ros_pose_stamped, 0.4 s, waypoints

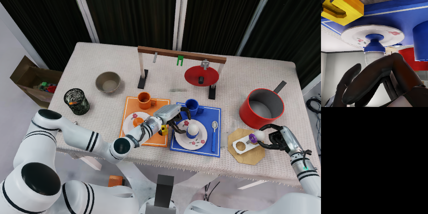R 334 -341 82, 21 94 -26, 98 -22 1, 43, tips -24 96 121, -41 131 137, -37 79 86, -44 88 62, -63 86 55. L 336 -54 86, -20 -85 -49, 97 -23 0, 53, tips 7 88 123, 25 132 144, 24 83 82, 40 84 70, 57 81 61. Camera 5 1 834, 47 7 -88, 15 -99 0
right_pose: {position: {x: 0.3336, y: -0.3408, z: 0.0822}, orientation: {x: -0.619, y: -0.498, z: -0.476, w: 0.377}}
right_gripper: {position: 0.0431}
right_thumb: {thumb_x: -0.0245, thumb_y: 0.0959, thumb_z: 0.1206}
right_index: {index_x: -0.0407, index_y: 0.1309, index_z: 0.1367}
right_middle: {middle_x: -0.0369, middle_y: 0.0789, middle_z: 0.0861}
right_ring: {ring_x: -0.0441, ring_y: 0.0876, ring_z: 0.0620}
right_little: {little_x: -0.0633, little_y: 0.0858, little_z: 0.0547}
left_pose: {position: {x: 0.3360, y: -0.0536, z: 0.0859}, orientation: {x: 0.677, y: 0.537, z: -0.393, w: 0.314}}
left_gripper: {position: 0.0528}
left_thumb: {thumb_x: 0.0069, thumb_y: 0.0883, thumb_z: 0.1228}
left_index: {index_x: 0.0250, index_y: 0.1318, index_z: 0.1440}
left_middle: {middle_x: 0.0242, middle_y: 0.0832, middle_z: 0.0818}
left_ring: {ring_x: 0.0399, ring_y: 0.0839, ring_z: 0.0699}
left_little: {little_x: 0.0571, little_y: 0.0814, little_z: 0.0608}

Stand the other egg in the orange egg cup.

right_pose: {position: {x: 0.3318, y: -0.3569, z: 0.1315}, orientation: {x: -0.621, y: -0.475, z: -0.481, w: 0.397}}
right_gripper: {position: 0.0000}
right_thumb: {thumb_x: -0.0245, thumb_y: 0.0958, thumb_z: 0.1206}
right_ring: {ring_x: -0.0442, ring_y: 0.0876, ring_z: 0.0620}
right_little: {little_x: -0.0633, little_y: 0.0858, little_z: 0.0548}
left_pose: {position: {x: 0.3358, y: -0.0537, z: 0.0859}, orientation: {x: 0.677, y: 0.538, z: -0.393, w: 0.314}}
left_gripper: {position: 0.0590}
left_index: {index_x: 0.0250, index_y: 0.1313, index_z: 0.1440}
left_middle: {middle_x: 0.0241, middle_y: 0.0832, middle_z: 0.0816}
